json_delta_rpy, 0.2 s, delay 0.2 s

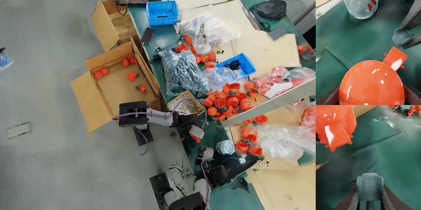R 299 -54 361, 34 75 -58, 91 -42 -2, 21. L 291 48 392, 47 -52 -71, -76 -65 -2, 59. Camera 46 42 1336, 10 26 -96, 94 -35 0

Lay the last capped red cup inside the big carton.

{"right": {"position": {"x": -0.9, "y": 5.1, "z": 9.5}, "rotation": {"roll": 0.8, "pitch": -0.9, "yaw": 1.0}, "grip": 0.00}, "left": {"position": {"x": 0.0, "y": 0.2, "z": -0.1}, "rotation": {"roll": -0.2, "pitch": 0.0, "yaw": -0.2}, "grip": 0.20}}
